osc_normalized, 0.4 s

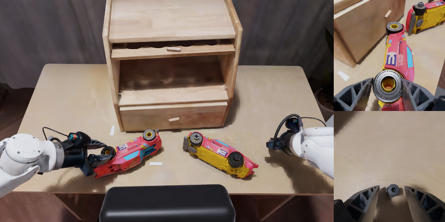R 430 -411 38, 52 4 -85, 8 -100 0, 37. L 367 182 115, 38 -65 -66, -86 -51 0, 37. Camera -4 2 853, 58 -2 -81, -2 -100 1

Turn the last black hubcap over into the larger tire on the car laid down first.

[0.000, 0.000, 0.000, 0.000, 0.000, 0.000, 0.16, 0.013, -0.023, -0.006, 0.309, 0.176, 0.005, 1.00]
